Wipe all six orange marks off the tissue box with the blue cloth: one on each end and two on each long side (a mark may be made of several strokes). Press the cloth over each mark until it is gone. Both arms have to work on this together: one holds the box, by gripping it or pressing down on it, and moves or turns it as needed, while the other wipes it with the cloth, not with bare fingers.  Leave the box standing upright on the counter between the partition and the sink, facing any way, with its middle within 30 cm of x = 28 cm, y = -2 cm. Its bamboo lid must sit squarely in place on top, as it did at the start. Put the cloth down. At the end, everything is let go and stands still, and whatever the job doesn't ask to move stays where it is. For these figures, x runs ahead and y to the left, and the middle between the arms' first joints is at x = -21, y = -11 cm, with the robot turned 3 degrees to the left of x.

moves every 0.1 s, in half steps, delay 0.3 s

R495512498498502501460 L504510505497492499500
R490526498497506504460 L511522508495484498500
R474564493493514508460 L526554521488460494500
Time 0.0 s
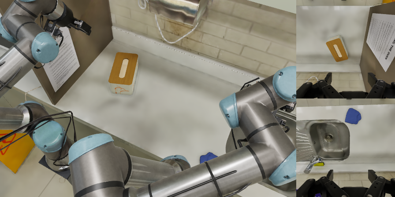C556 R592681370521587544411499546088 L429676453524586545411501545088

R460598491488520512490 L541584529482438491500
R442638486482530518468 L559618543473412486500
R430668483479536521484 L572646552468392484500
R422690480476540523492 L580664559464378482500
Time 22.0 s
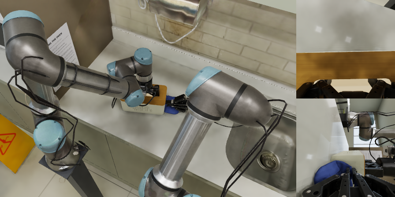C556 R519769427402513513487401502009 L492773436500600500401500515088

R512498497 L497500499
R522498496 L496498500
R533496495 L496498500500514500500
R543496497 L496498500500526500500
R536496491 L496498500500560500500
R524498486 L496498500500588500500
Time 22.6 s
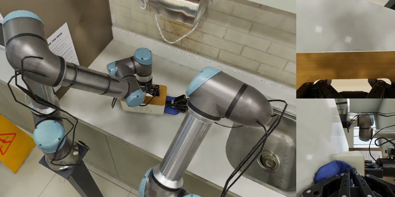C556 R519769426402513512487401502009 L492773436500600500401500516088

R513498476 L496498500500620500500
R505498464 L497498499500644500500
R495496458 L497500499500660500500
R489496454 L497500499500670500500
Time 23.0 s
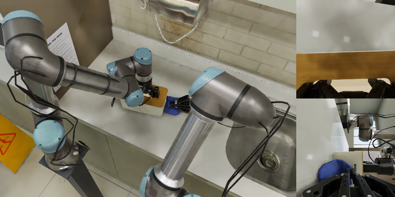C556 R523769425402513512487401502009 L492772436500600500407500536088

R476498460 L498500501500666500500
R465498470 L498500501501658502500
R447500477 L498500501501632502500
R429500481 L498500501501606502500
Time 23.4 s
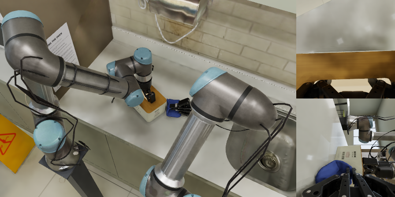C556 R523769420402513512487401502009 L492772435500600500446500584088

R418502482 L500502500500570500500
R412502483 L500502500500542500500
R422500491 L500502500500522500500
R437500497 L500502500500512500500
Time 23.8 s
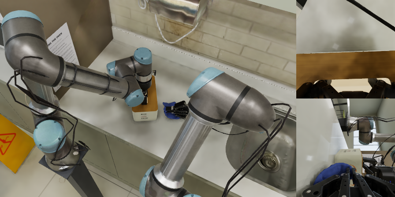C556 R517769417402513512487401502009 L491772435500600500501500600088

R456498515
R473498531
R489498554
R500498573
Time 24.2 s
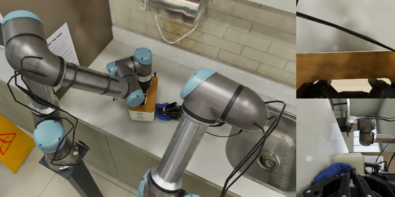C556 R507769415402513512487401502009 L491773435500600500515500599088

R506500586
R510500595
R511500601
R512498603
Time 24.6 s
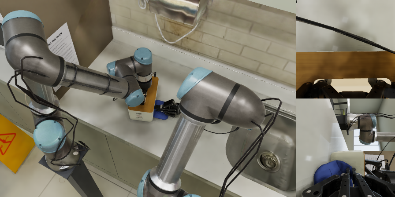C556 R505769420402513512487401502009 L491773436500600500516500599088

R513498605
R513498605
R513498605
R513498605
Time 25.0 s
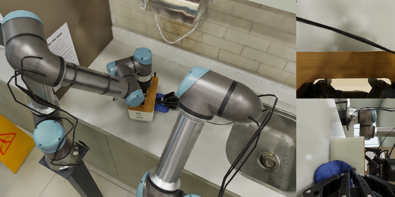C556 R507769432402513512487401502009 L491773436500600500516500599088

R512498594
R510498584
R506498559
R503498539
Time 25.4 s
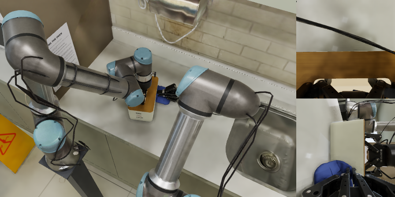C556 R508769444402513512487401502009 L491773436500600500516500599088

R502498523
R500498513
R500500509
R500500504
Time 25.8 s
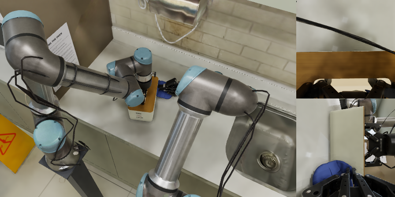C556 R509769451402513512487401502009 L491773436500600500516500599088

hold
hold
hold
hold
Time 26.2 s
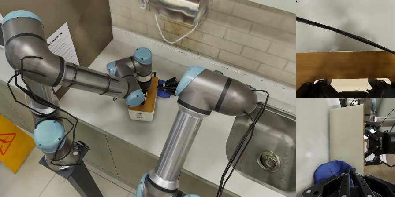C556 R509769452402513512487401502009 L491773436500600500516500599088

R504500503 L502500499
R505500502 L503498501
R513498498 L490498503
R517498494 L478498504
R518498487 L454498507
R517498481 L431498509
R511498472 L420498510500512500500
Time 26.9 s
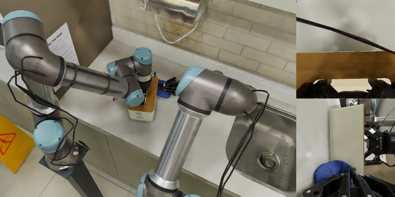C556 R510769452402513512487401502009 L491773436500600500516500599088

R507496468 L415498512500524500500
R502496463 L431498509500556500500
R500496462 L448500507500586500500
R498496463 L467500505500618500500
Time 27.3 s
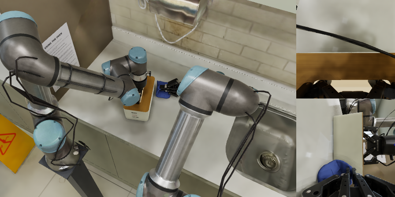C556 R511769450402513512487401502009 L484772437500600500518500598088

R497496466 L481500502500644500500
R498496472 L489498501502660499500
R500498478 L496498500502670499500
R497498486 L498498501502664499500
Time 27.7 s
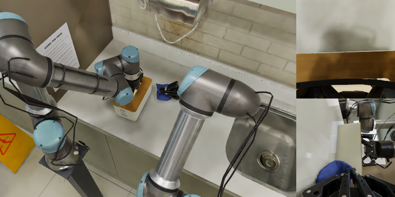C556 R511769446402513512487401502009 L477773438500600500548500587088

R494498492 L498498501500656500500
R484498494 L500500500500628500500
R473500495 L500500500500604500500
R469500495 L500502500500568500500
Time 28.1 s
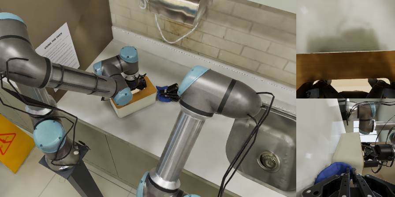C556 R511769443402513512487401502009 L477772438500600500593500537088

R466500494 L500502500500540500500
R472500483 L498502501500520500500
R475498472 L498504501500510500500
R481498451
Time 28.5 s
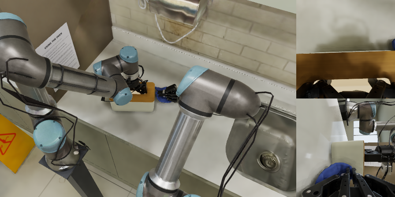C556 R508769442402513512487401502009 L477772438500600500600500491088

R484496435
R487496431
R489498432
R493498450
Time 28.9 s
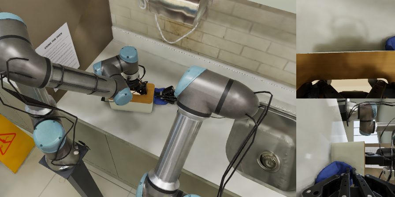C556 R505769438402513513487401502009 L477773438501600500599499484088

R495498467
R498498481
R498498492
R500498496
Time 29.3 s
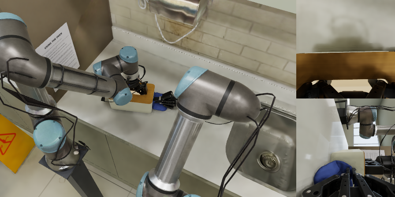C556 R504769431402513513487401502009 L477773438501600500599499483088

hold
hold
hold
hold
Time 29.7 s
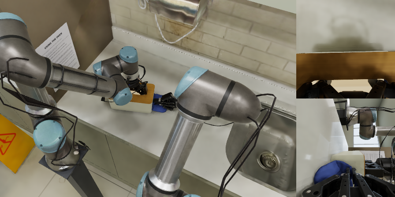C556 R503769429402513513487401502009 L477773438501600500599499483088

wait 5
R511496499500500496492 L497488499
R521492497500500491492 L497474499
R544488494498500481492 L497452499
R564482494498502472492 L502432499
R582486491497502466492 L502420499
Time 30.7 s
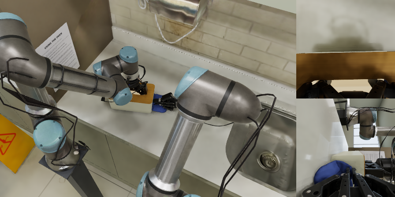C556 R503769429402514512487401502009 L476773438500600500599500483088

R593490490495502462492 L500414500
R599500490495500462492 L500394500
R603508488495500462492 L500376500
R590510489498500468531 L500382500
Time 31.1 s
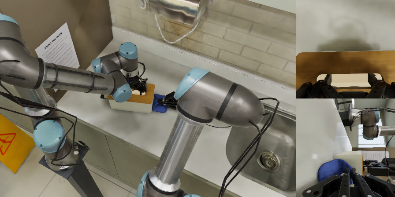C556 R510768428403523512477403503009 L476766438500600500599500483088

R576510492498500472531 L499394498
R565502493498500479531 L499426498
R559492494498500481531 L499452498
R567470492498500479518 L500472500
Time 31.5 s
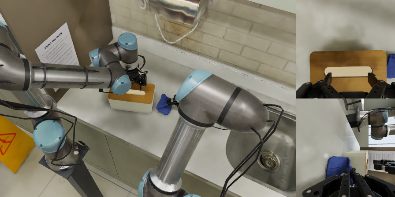C556 R521768426408537512463407505009 L476753438500600500599500483088

R576450492497500475500 L500484500
R577416494497500470500 L502492499
R576388492497502466500 L502496499
R562392494497502470500
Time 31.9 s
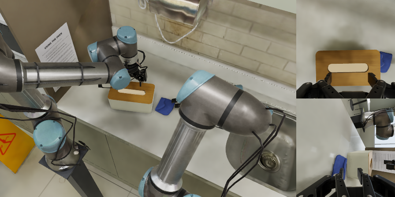C556 R528768425412545511455411506040 L476746438500600500599500483088

R548402494499502474500
R532432498498500483500
R521456498499500489500
R513474500499500494500
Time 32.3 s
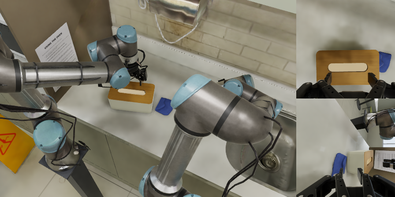C556 R537757424418556510444417507040 L476745438500600500599500484088

R509486500
R505492502
R504494500
R503496501
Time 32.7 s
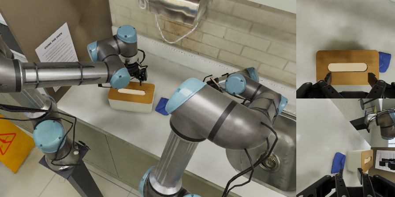C556 R540751424421561510440420508040 L476745438500600500599500484088

hold
hold
hold
hold
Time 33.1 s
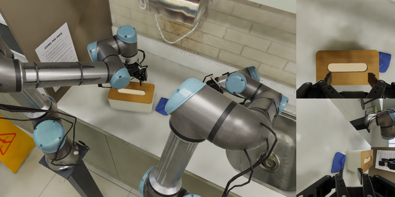C556 R540750424422561510439421508040 L476745438500600500599500484088

hold
hold
hold
hold
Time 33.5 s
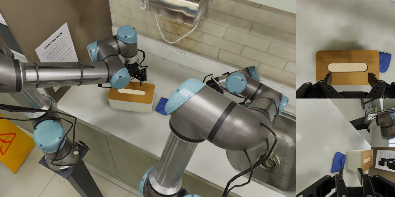C556 R540750424422561510439421508040 L476746438500600500599500484088

hold
hold
hold
hold
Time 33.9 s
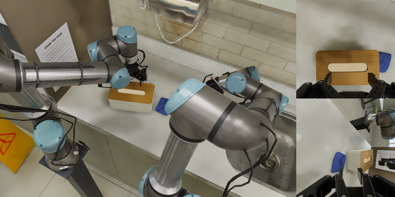C556 R540750424422561510439421508040 L476746438500600500599500484088

hold
hold
hold
hold
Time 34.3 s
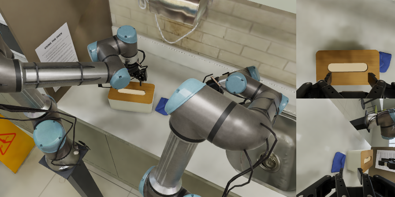C556 R540750424422561510439421508040 L476746438500600500599500484088

done
